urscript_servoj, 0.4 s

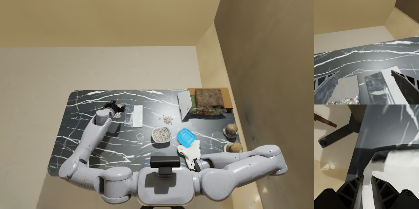R joints 9 -18 -77 -140 3 46 20, 100 -236 19, 0 0 -100, 96 30 0, 10. L joints 67 -27 -57 -95 -68 32 5, 552 310 169, 77 -19 -61, -24 -97 0, 83. Camera -40 25 1238, 48 1 -88, -1 -100 -1
servoj([0.1655, -0.3093, -1.3411, -2.4353, 0.0450, 0.8111, 0.3513]) # right
rq_move(224) # right
servoj([1.1670, -0.4711, -0.9895, -1.6553, -1.1832, 0.5671, 0.0945]) # left
rq_move(0) # left

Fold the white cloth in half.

servoj([0.2682, -0.3691, -1.3044, -2.4489, 0.1503, 0.8129, 0.5518]) # right
rq_move(255) # right
